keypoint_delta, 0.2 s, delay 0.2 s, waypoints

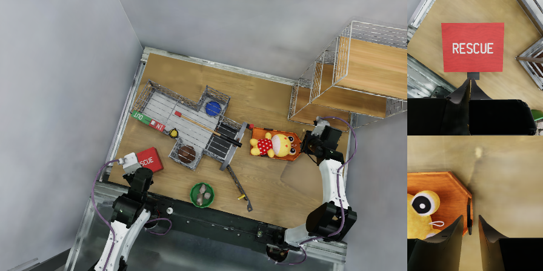R 481 1061 162, 7 89 45, 99 0 -17, 21. L -255 963 29, -26 74 61, 92 0 39, 0. Camera 1117, 0 98 19, 100 0 0

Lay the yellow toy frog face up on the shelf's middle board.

R502484498497497507506497505 L501500500498499501498499501
